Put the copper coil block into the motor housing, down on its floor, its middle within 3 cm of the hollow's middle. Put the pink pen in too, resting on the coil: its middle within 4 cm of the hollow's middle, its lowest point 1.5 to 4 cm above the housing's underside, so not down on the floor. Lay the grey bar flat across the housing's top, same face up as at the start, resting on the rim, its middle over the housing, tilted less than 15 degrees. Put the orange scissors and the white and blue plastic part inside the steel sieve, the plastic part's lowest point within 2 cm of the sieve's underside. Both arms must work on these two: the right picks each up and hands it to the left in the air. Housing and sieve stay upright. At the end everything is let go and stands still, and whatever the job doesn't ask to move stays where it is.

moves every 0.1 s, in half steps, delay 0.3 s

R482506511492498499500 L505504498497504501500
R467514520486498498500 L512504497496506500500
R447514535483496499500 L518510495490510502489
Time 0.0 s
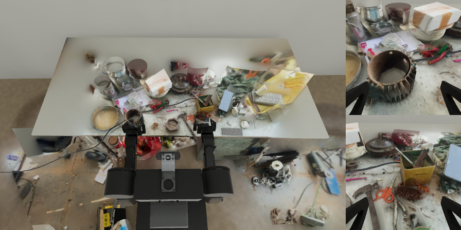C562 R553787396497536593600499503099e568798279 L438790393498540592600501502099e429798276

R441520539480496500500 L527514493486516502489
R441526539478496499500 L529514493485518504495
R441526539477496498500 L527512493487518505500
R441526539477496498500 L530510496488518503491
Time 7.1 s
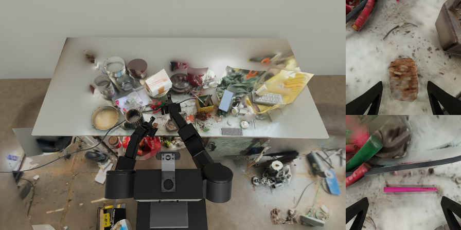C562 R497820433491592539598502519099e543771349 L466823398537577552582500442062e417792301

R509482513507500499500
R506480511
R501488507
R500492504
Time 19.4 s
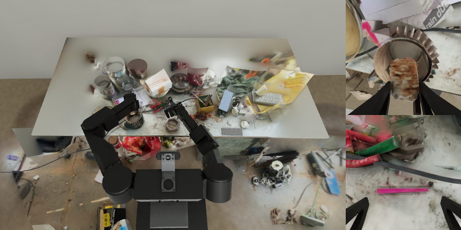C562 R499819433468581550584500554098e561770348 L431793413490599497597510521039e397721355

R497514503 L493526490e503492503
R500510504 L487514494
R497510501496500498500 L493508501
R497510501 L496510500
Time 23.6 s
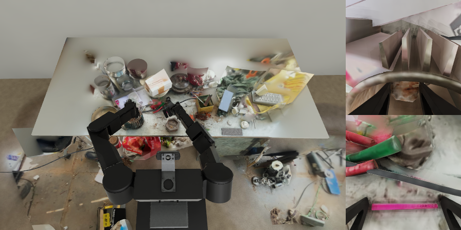C562 R496826437468582548584500554093e555766352 L426816412489599497597512522039e401731356

R498498499500500500486
R500498500500500500486
hold
hold
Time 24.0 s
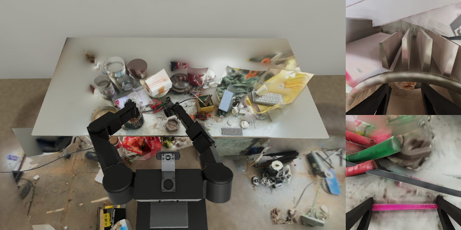C562 R496826437468582548584500555084e555766353 L426816412489599497597512522045e401731356

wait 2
R499472493 L503480499
R498448484 L504460500
R487418475511492509490 L508430506
R491404467517488516490 L506402516
R492424470516486518490 L504396520506504501496
R488446477516486518490 L506408511504506500500
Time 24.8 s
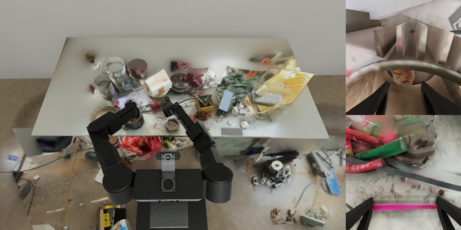C562 R495823435470584546584500555084e556767352 L427816410489599495597512523045e401731356

R490462478515488516490 L508416506503504497500
R498474484510494511490 L502438505
R499470478511490514490 L521448507503512488500
R491456472517484521490 L545456503497522477500
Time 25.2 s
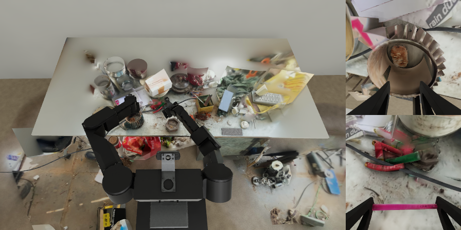C562 R491809428457575550577502564084e565772346 L431798412491599496597510521041e398721356

R491450465521482522490 L557458504498524471500
R490454463519482522490 L555460509501522470500e496478498
R489452462519482522490 L554466507501522470500e497480501
R489450462521482522490 L545468512503524475500
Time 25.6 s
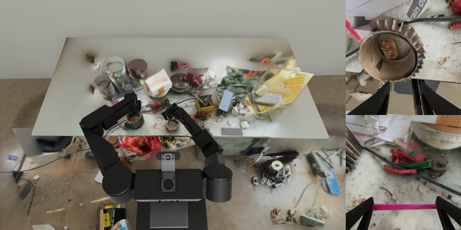C562 R488804423444565552570503572084e569774342 L438791412501600494599499510041e397717356

R491452461521482522490 L551474508498522471500
R493454462519482522490 L548478511498520471500
R496458470516484518490 L556486508495520472500
R497462477512486517490 L559494500493522471500
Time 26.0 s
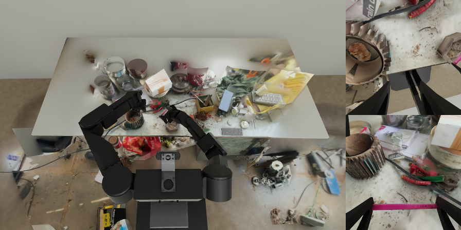C562 R484797416430551550560502580084e574776338 L449787411520598490598480493041e397716356

R503476488507494510490 L558494502495522472500e528506517
R510490498e505506489 L555490505493520471500e531504518
R509494500 L549492509495520476500
R508492501 L555488509497520472500
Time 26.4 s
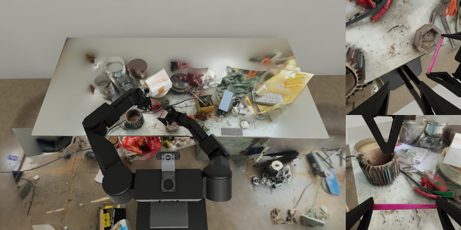C562 R481790409418535545548500588084e578777335 L463782411541589481586455475041e400718358

R505492502 L548510500496512480500
R505492502 L535530496495504491500
R504492502 L524532491498502495500
R503496499 L518520495
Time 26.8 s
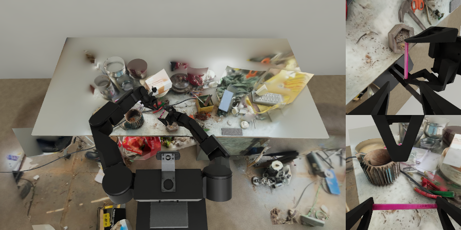C562 R481789408418535545548500588084e578777335 L475779411553580471571440463041e406721361

L513516495
L514514493
L515516491
L511518490
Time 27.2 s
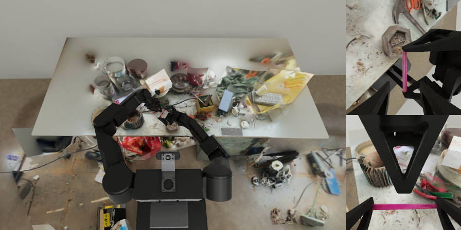C562 R482788408418534545548500588084e578777334 L479784409555577469568437463041e409725362

L510516492
L510516492
L512516492
L510514493
